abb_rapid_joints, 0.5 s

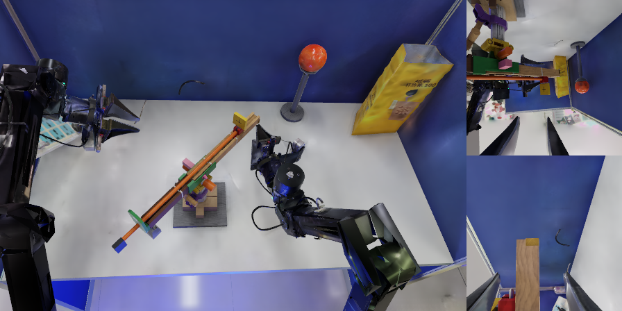R joints 22 106 46 61 7 89, 491 -140 186, 97 24 -1, -1 -1 -100, 61. L joints 0 129 143 -93 60 -96, 455 160 274, 10 -86 -50, 99 8 7, 23. Camera -2 9 853, 54 -10 -84, -6 -99 8
T_ROB_R: MoveAbsJ [22.0,105.5,46.2,61.0,6.7,88.8], vmax, fine, tool0;
T_ROB_R: g_MoveTo 61.5;
T_ROB_L: MoveAbsJ [0.4,128.9,143.3,-92.5,60.1,-96.2], vmax, fine, tool0;
T_ROB_L: g_MoveTo 22.9;

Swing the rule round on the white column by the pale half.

T_ROB_R: MoveAbsJ [23.1,98.9,37.2,64.2,8.5,88.6], vmax, fine, tool0;
T_ROB_R: g_MoveTo 62.2;
T_ROB_L: g_MoveTo 23.9;
